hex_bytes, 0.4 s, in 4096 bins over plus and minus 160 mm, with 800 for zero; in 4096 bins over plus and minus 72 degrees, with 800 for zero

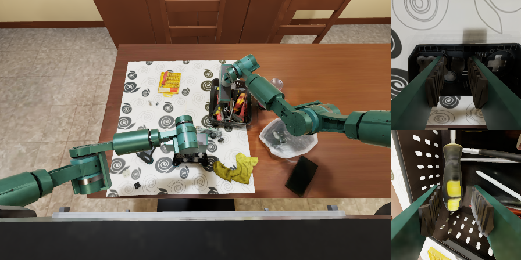R 131 766 559, 3 89 45, -3 45 -89, 35. L -34 768 232, 0 100 0, 100 0 -2, 27. Base. Head 0 66. Camera 800, 0 92 40, 100 0 0

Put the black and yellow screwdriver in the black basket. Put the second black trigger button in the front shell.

7F77C97EE8097FE80497F800800800800800800AC3800800800800800
